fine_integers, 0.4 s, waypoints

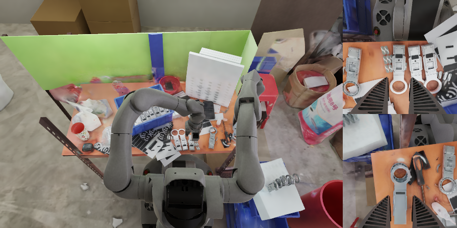R 513 -382 85, -14 5 -99, 7 100 4, 49. L 432 -75 74, 13 1 -99, -4 100 0, 49. Camera -171 36 1246, 54 2 -84, 3 -100 0
51333,-38217,8462,-1053,-30018,-636,4929,43175,-7478,7413,-658,30066,64,4902

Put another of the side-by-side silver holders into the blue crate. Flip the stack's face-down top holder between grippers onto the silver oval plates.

50156,-38244,6407,-1086,-29838,-628,5021,44634,-7634,4117,-424,30055,28,4361
